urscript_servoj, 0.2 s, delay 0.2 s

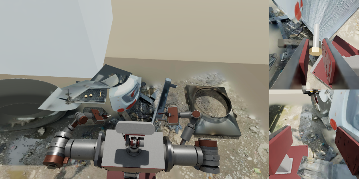R joints 108 -88 -63 -95 66 121 -78, 357 -212 180, 5 91 -42, 100 -5 -1, 51. L joints -79 -64 115 -120 -42 61 22, 397 281 16, 30 -62 -72, -80 -58 17, 15. Camera -141 11 1361, 55 0 -84, 5 -100 3
servoj([1.8818, -1.5433, -1.0952, -1.6615, 1.1521, 2.1178, -1.3674]) # right
rq_move(100) # right
servoj([-1.3830, -1.1183, 2.0075, -2.0983, -0.7389, 1.0628, 0.3804]) # left
rq_move(209) # left

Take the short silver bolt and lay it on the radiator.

rq_move(103) # right
servoj([-1.4379, -1.1836, 2.0834, -2.0646, -0.7143, 1.0715, 0.3648]) # left
rq_move(255) # left
